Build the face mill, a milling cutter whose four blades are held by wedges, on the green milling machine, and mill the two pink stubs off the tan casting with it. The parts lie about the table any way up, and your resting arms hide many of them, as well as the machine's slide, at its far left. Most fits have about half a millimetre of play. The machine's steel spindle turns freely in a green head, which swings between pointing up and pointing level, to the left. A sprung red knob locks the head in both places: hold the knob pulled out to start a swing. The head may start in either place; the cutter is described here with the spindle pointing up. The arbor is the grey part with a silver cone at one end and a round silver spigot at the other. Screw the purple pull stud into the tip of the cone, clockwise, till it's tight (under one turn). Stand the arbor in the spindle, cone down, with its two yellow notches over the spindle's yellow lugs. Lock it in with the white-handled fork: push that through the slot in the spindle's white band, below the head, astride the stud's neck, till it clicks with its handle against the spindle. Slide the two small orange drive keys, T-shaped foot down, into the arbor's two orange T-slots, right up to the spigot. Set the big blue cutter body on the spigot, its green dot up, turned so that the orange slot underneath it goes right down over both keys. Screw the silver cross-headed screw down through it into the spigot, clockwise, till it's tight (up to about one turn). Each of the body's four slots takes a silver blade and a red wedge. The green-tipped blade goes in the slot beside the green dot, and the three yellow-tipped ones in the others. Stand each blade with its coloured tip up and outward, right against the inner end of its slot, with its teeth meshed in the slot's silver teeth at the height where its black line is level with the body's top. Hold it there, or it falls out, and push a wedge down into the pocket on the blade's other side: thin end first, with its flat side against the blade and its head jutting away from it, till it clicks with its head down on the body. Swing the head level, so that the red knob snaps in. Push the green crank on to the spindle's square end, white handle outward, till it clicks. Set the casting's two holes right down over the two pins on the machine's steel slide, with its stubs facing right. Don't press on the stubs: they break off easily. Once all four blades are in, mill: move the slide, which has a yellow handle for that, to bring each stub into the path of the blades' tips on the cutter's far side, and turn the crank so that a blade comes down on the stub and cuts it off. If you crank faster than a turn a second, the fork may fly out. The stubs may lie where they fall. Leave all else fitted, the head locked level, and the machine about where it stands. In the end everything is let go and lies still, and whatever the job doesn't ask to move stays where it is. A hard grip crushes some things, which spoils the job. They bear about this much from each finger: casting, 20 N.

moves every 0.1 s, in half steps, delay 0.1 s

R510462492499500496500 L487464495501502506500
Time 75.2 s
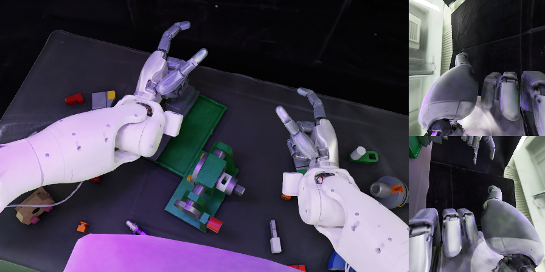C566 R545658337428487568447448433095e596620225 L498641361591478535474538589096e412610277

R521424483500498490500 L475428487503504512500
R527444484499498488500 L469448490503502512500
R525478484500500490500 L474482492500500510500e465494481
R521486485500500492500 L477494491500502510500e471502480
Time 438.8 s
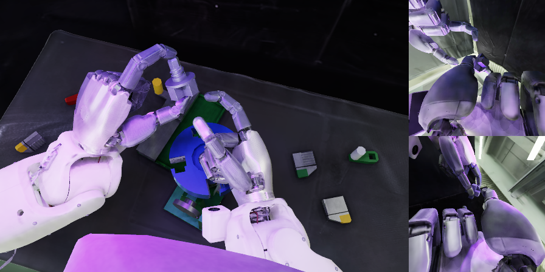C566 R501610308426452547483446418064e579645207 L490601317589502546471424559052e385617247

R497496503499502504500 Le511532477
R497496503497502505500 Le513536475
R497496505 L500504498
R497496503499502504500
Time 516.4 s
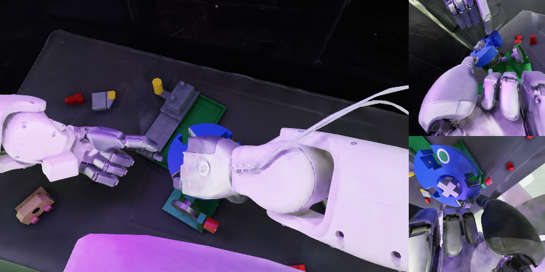C566 R501640289498598519590510458000e581550241 L477647306596499473501600500044e394563269

hold
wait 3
R500504500
R500506500
R500506500
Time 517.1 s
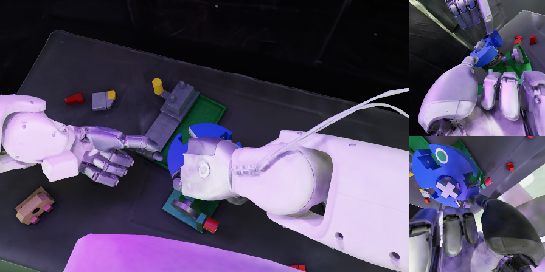C566 R501641289498598519590510458000e581551242 L477647306596499473501600500044e394563269

R500506500
R500508500
R500506500
R500506500
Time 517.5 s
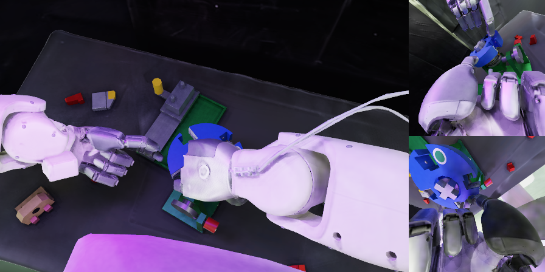C566 R501643289498598519590510458000e581551242 L477647306596499473501600500044e394563269

R500506500
R500506500
R500506500
R500500500
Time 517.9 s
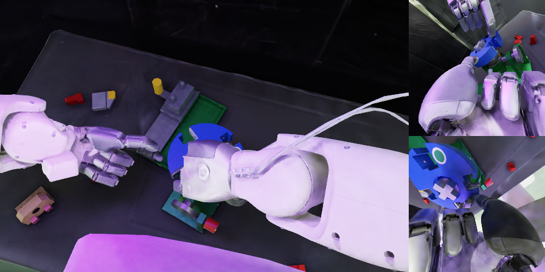C566 R501643289497598519590511458000e581552243 L477647306596499473501600500044e394563269

R500500500
hold
hold
hold
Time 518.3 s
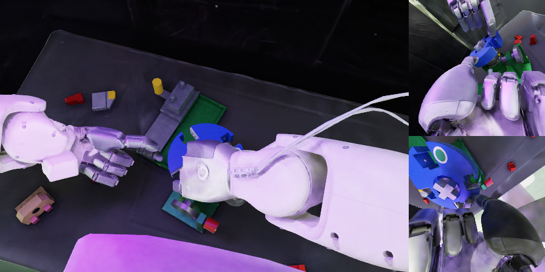C566 R501643289497598519590511458000e580552243 L477647306596499473501600500044e394563269

R504502499500500500500
R506504501
R498504502
R492504502
R492504502
R494504501
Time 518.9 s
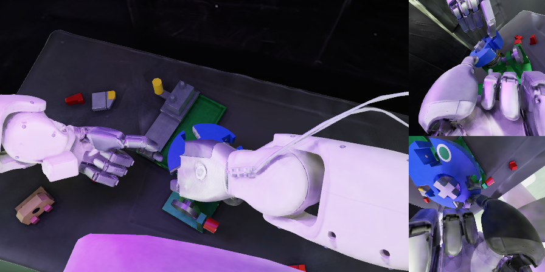C566 R500643289497598519590511459000e580552243 L477647306596499473501600500044e394563269

R494502501
R494502501
R494504501
R494504501
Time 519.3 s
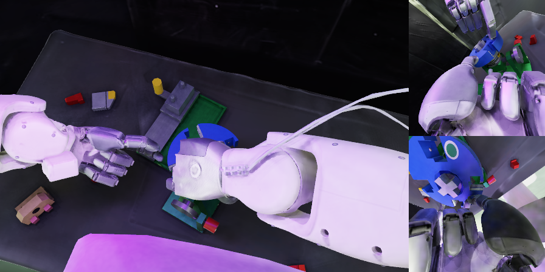C566 R498643290497598519590511458000e579552244 L477647306596499473501600500044e394563269

R496502501
R496502501
hold
R498504500
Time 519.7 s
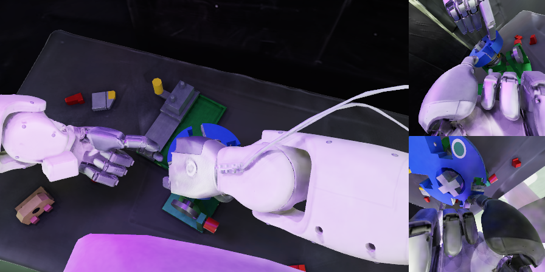C566 R497643291497598519590511458000e577552245 L477647306596499473501600500044e394563269

R496502501
R496502501
R496502501
R494502501
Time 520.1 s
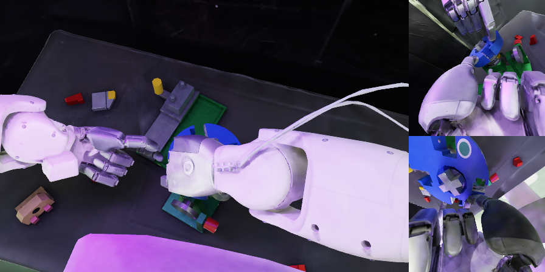C566 R496643291497598519590511458000e577552246 L477647306596499473501600500044e394563269

R494502501
R496502501
hold
hold
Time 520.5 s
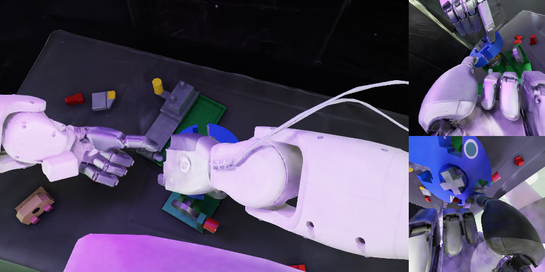C566 R495643292497598519590511458000e576552246 L477647306596499473501600500044e394563269

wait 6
R500482498
R500462498
R500474502
R502494500
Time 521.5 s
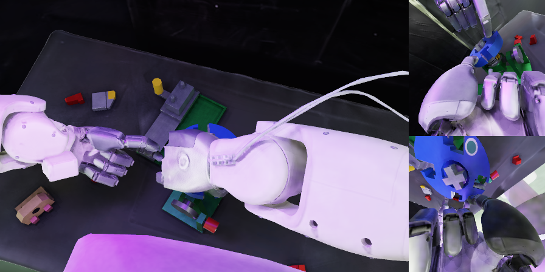C566 R494639292498598519590510458000e576551245 L477647306596499473501600500044e394563269

hold
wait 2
R495492495493502514500
R490482490484508528500
R490480490481510533540
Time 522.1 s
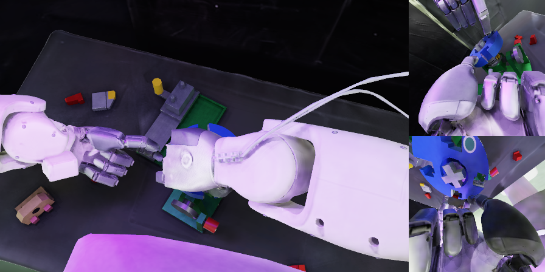C566 R494638291491598515589515456000e579552244 L477647306596499473501600500044e394563269

R490480490483510533540
R490480490482512531540
R489480488482510531540
R494482491483510533531
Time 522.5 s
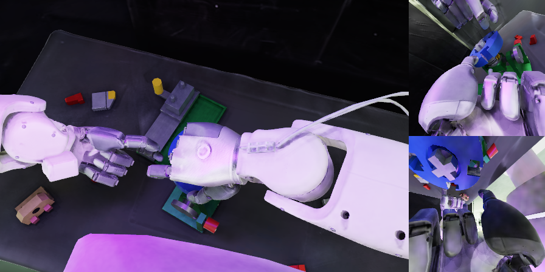C566 R492634289471595504581527447047e586558242 L477647306596499473501600500044e394563269

R498482492483512533514
R507482496484514530500
R515482501484516528500
R519484504485516526500
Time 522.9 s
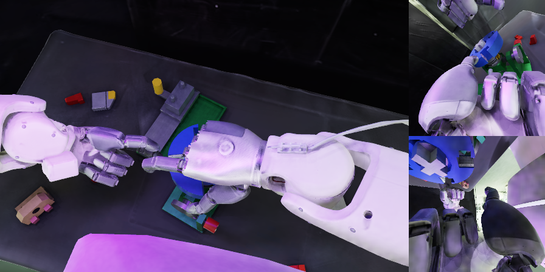C566 R492630287446584496565538435078e593566239 L477647306596499473501600500044e394563269

R524488505487514523500
R521490503490512519500
R522492505491512516500
R524492507491512516500
